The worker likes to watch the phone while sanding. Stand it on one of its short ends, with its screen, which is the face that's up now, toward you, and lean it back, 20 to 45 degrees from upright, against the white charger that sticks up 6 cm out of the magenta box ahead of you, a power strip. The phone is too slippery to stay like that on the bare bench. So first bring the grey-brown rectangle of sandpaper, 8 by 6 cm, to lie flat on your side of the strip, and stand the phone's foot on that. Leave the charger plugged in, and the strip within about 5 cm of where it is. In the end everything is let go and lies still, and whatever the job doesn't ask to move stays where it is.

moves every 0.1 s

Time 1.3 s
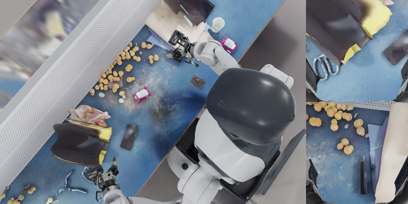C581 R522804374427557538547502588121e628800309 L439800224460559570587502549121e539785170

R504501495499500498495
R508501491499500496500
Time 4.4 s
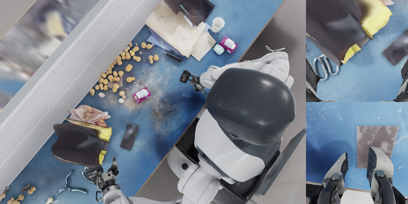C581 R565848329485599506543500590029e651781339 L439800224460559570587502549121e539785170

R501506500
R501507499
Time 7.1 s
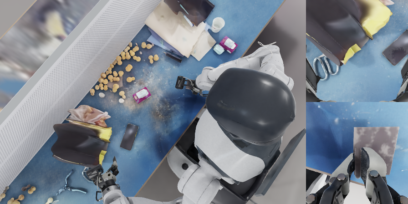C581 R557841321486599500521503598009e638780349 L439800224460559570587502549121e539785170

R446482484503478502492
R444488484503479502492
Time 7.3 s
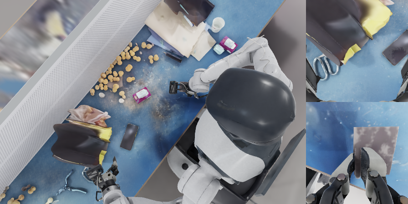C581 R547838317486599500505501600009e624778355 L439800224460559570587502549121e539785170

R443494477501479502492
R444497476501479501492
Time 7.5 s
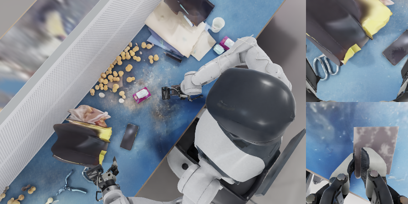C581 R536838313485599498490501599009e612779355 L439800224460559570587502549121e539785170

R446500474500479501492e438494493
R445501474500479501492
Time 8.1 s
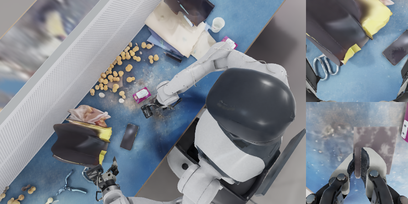C581 R509841298487599491451502587009e582774347 L439800224460559570587502549121e539785170

R476501493502492501492
R485500495501495501492
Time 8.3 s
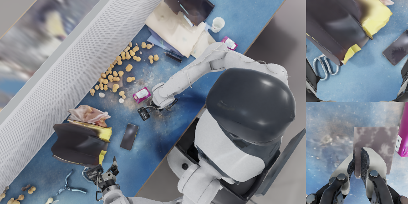C581 R505841297487599491447500585009e578772346 L439800224460559570587502549121e539785170

R493500497
R497499499e495492503
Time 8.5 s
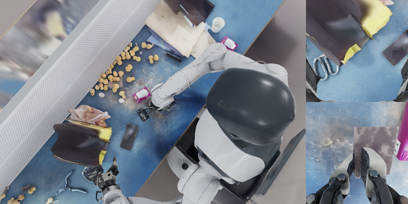C581 R504841296487599491446501584009e576771345 L439800224460559570587502549121e539785170

Re496492504
R498499503
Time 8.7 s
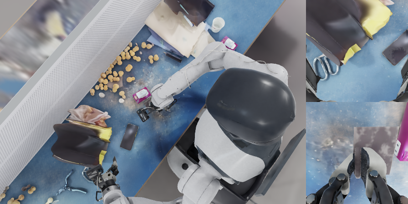C581 R504841296487599491445500584009e576770346 L439800224460559570587502549121e539785170

R499500502
hold
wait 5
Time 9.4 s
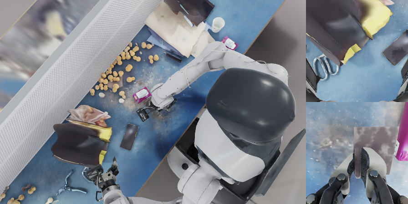C581 R503841296487599492445500584009e576770346 L439800224460559570587502549121e539785170

hold
R499502499
R497505498
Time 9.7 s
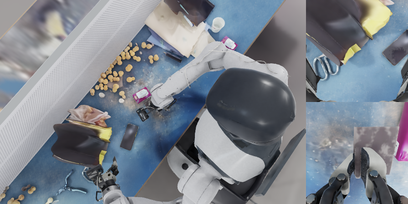C581 R503841296487599492446500584009e575770346 L439800224460559570587502549121e539785170

R493510495
R490515492500499500492e487494492
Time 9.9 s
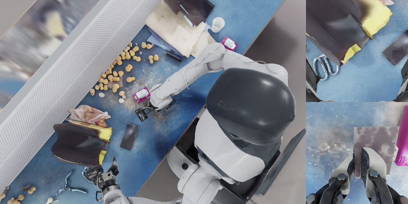C581 R501844295487599491446500584009e574770344 L439800224460559570587502549121e539785170

R491517491e486494492
R491515496501498500492
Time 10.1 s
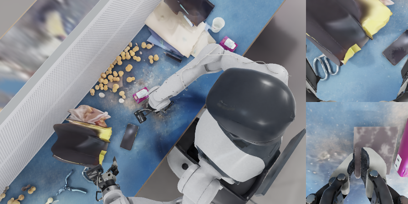C581 R499847294487599491445500584009e571769343 L439800224460559570587502549121e539785170

R495512497
R499510497
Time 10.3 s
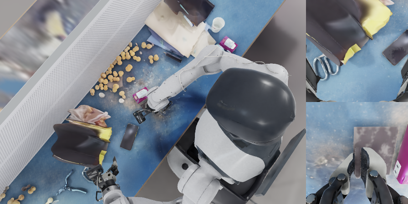C581 R498849294487599491445500583009e571769342 L439800224460559570587502549121e539785170

R501507497
R501504498
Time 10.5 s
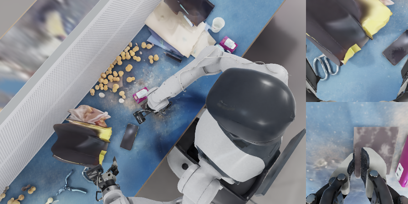C581 R498850294487599491445500583009e570769341 L439800224460559570587502549121e539785170

R501502498500500500514e497496501
R501501498500500500514e497496501
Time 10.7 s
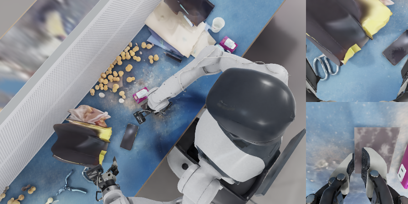C581 R499851293487599491445500584015e570769341 L439800224460559570587502549121e539785170

R499499500500499500511
hold
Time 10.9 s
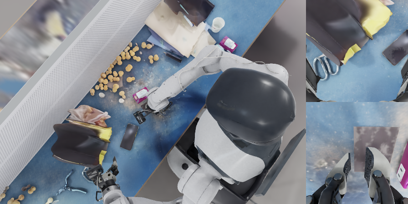C581 R499851294487599491445500583021e570768341 L439800224460559570587502549121e539785170

hold
hold
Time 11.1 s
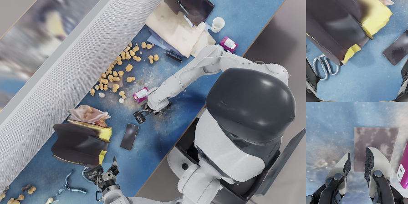C581 R499851293487599491444501583021e570768341 L439800224460559570587502549121e539785170

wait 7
R500497500 L504502503499502499500
R500493500 L507503506498504498500
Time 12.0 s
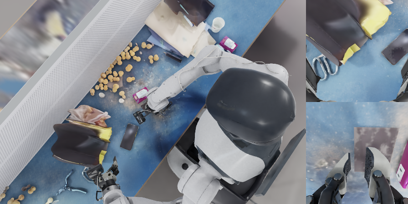C581 R499850293488599491444501583021e570768342 L440800224461560570588501548121e539784169

R504480503500502501500 L515508513495508497494e496484478
R506470507499505502500 L521511519493511496494e493479473
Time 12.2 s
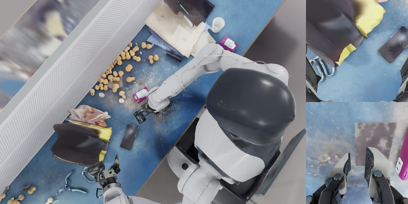C581 R500846294487599491446501584021e571767344 L443802227467563570591501542118e537782165

R516464517498508503500 L528519524490515495489
R525462526498510504500 L530523527488518495492
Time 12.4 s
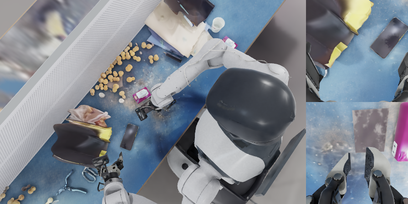C581 R503838297484598490452501588021e576765350 L449806232477569568595500532111e535779162

R533469535498510504500e539482543 L530527528488519496489
R537476538498510504500e546481541 L527528528488518498492e473481487
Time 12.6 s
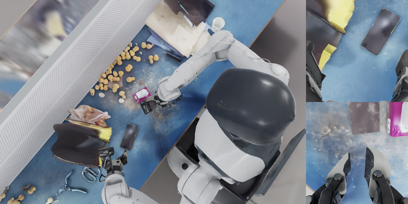C581 R510832304480597490458501591021e584762358 L454811238487575565598500519105e530776160

R540483543500510504500 L524532526488518498489e468480489
R542487542499510504500 L524536523487519498492
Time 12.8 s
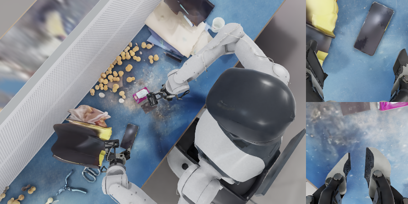C581 R517829312476597491465501594021e594759365 L459818243496581559600500506098e524773159

R542490542499511504500 L520538521487518500489
R544492542499512503500 L517538520487518501493e466494511
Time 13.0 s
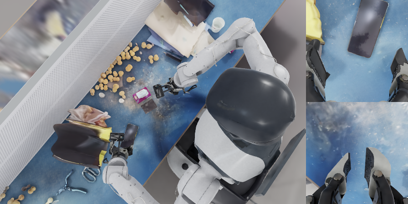C581 R525827320473596492472500596021e607757369 L463826247503586551600500493092e518772161

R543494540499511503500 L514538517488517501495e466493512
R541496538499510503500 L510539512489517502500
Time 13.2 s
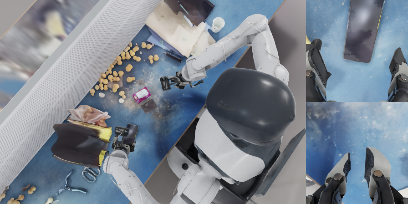C581 R533825327469595493479501598021e619754371 L466834250507590542598501481089e512772163

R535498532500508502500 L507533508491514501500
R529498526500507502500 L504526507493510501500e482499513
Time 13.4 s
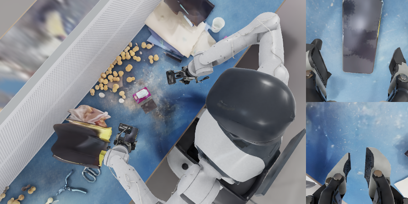C581 R539825333467594494484500599021e629750371 L467841251511593536596500472089e509773167

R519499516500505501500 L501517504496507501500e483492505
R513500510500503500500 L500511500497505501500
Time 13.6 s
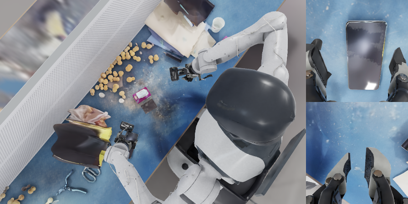C581 R543825337467594495487500599021e634749371 L467844252511594533595500468089e506772168

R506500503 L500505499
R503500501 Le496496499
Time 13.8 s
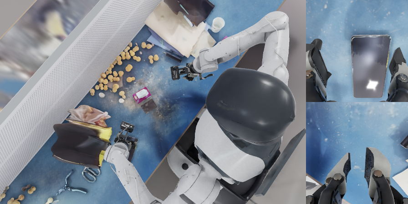C581 R543825337466594496488500599021e635748371 L467845252511594532594500467089e505771168

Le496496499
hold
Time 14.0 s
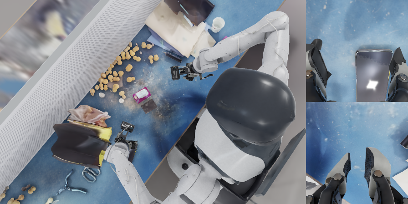C581 R543825337466594496488500599021e635748371 L467845252511594532594500467089e504771168

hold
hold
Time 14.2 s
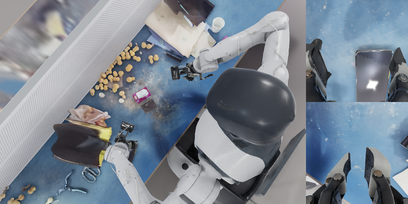C581 R544825337466594496488500599021e635748371 L467845252511594532594500467089e504770168

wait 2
L499496497
L499492493
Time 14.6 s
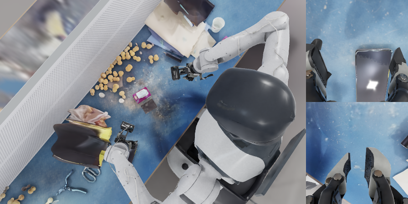C581 R544825337466594495488500599021e635748371 L467844251512594532594500466089e504769167

L499490481e492472480
L499490470e491461473
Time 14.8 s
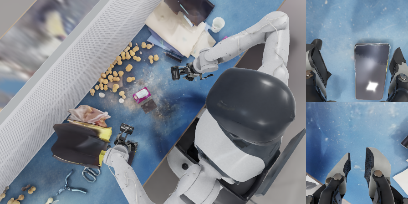C581 R544825337466594495488500599021e635748371 L467841248511593534594500467089e503764163

L499496457
L500502453
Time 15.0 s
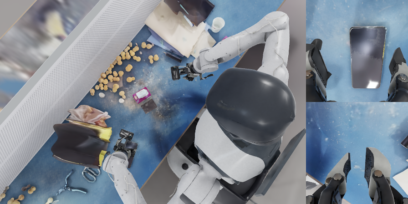C581 R544825337466594495488500599021e635748371 L467840239511593534594501467089e502756158

L500508459
L500512467e495470490
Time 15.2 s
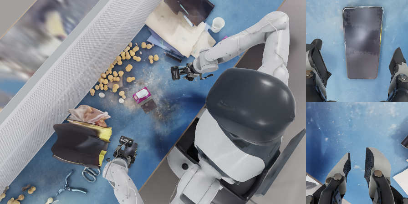C581 R544825337466594495488500599021e635748371 L467841233511593534594501467089e503751154

L501512480e491476496
L500511485
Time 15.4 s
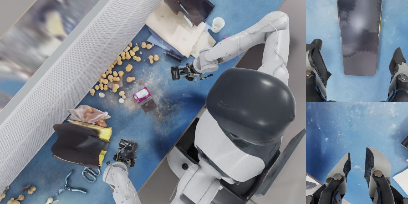C581 R544825337466594495488500599021e635748371 L467844229511594533594500467089e501747153

L501505495
L500501498
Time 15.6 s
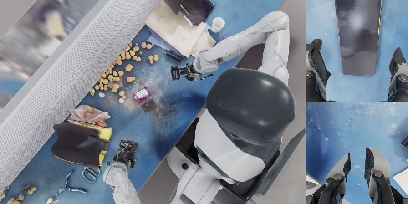C581 R544825337466594495488500599021e635748371 L467845228511594532594500467089e501746153

hold
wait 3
L500503500
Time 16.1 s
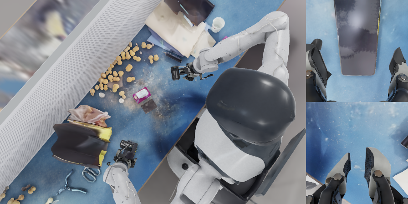C581 R544825337466594495488500599021e635748371 L467845228511594532594500467089e501747153

L500505500
L501506500
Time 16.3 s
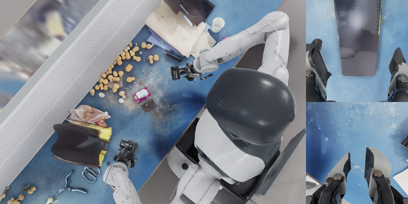C581 R544825337466594495488500599021e635748371 L467846228511594532594500467089e501747154

L501507501e495498503
L501507501e493497504
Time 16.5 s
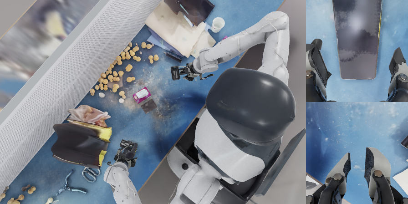C581 R544825337466594495488500599021e635748371 L467847228511594533594500467089e501747154

L500504499
L500504499
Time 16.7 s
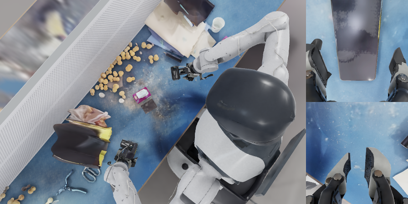C581 R544825337466594495488500599021e635748371 L467848228511594532594500467089e500747154

L499506499
L500507500
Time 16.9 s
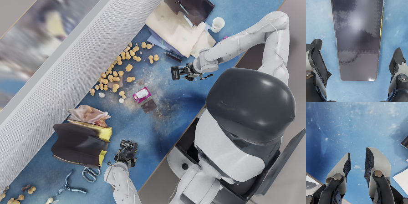C581 R544825337466594495488500599021e635748371 L467849228511594532594500467089e500748155

L501507501e496500503
L501507501e495498503
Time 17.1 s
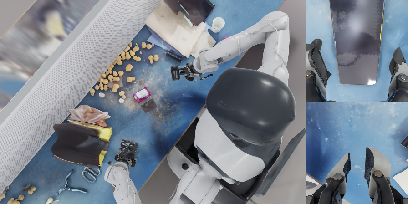C581 R544825337466594495488500599021e635748371 L467850229511594533594500467089e500748155

L500506499
L499505499
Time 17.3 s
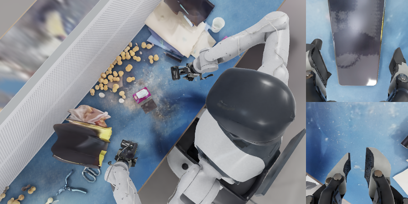C581 R544825337466594495488500599021e635748371 L467851228511594532594500467089e499748156

L500505500
L500505500
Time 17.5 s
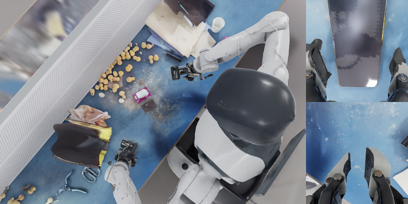C581 R544825337466594495488500599021e635748371 L467852228511594532594500467089e499749156

L500504500
L501504500e495497503
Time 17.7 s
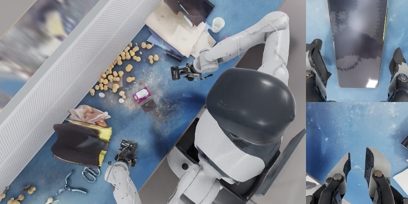C581 R544825337466594495488500599021e635748371 L467853228511594533594500467089e499749156

L501504500e495497503
L500503499
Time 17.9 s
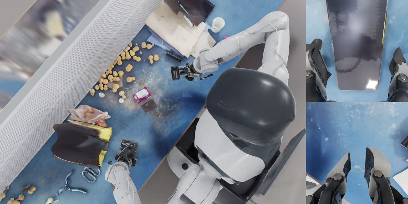C581 R544825337466594495488500599021e635748371 L467853229511594533594500467089e498748157

L500504499
L500503499499500500481
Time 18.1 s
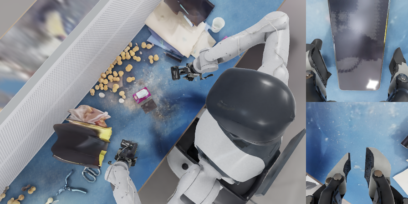C581 R544825337466594495488500599021e635748371 L466853229511594533594501467086e498748157

L500500500500500500481
L500500500500500500488
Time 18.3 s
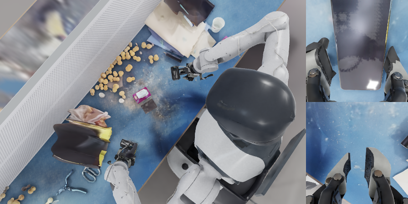C581 R544825337466594495488500599021e635748371 L466853229511594533594501467073e498748157

L500502499
L501501498
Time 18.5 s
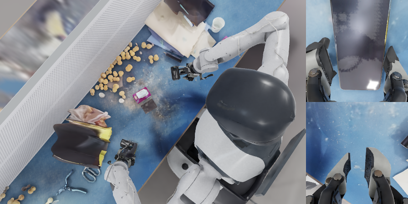C581 R544825337466594495488500599021e635748371 L466853229511594533594501467072e498748157

L501500498
L501500498
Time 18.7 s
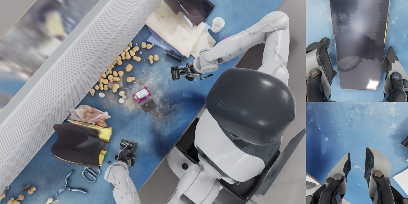C581 R544825337466594495488500599021e635748371 L466853229511594533594501467071e498748157

hold
hold
hold
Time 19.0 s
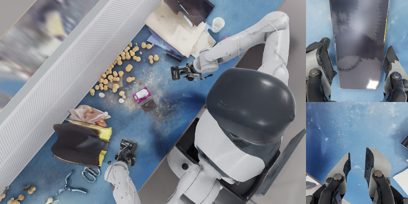C581 R544825337466594495488500599021e635748371 L466853229511594533594501467071e498748157

L500501499500500500460
L500501499500500500460
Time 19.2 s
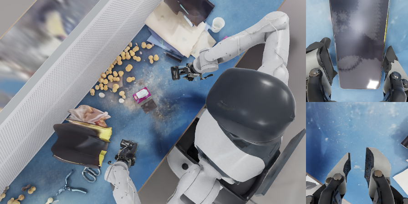C581 R544825337466594495488500599021e635748371 L466853229511594533594501467070e498748157

L500500499500500500460
L500500499500500500460
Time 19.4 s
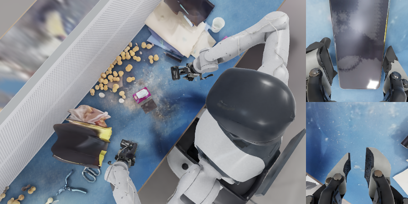C581 R544825337466594495488500599021e635748371 L466853229511594533594501467070e498748156

L500501500500500500460
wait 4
L500497500
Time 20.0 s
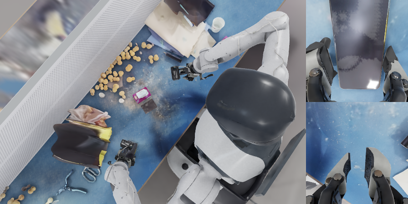C581 R544825337466594495488500599021e635748371 L466853229511594533594501467070e498747156

L500494500
L500487500
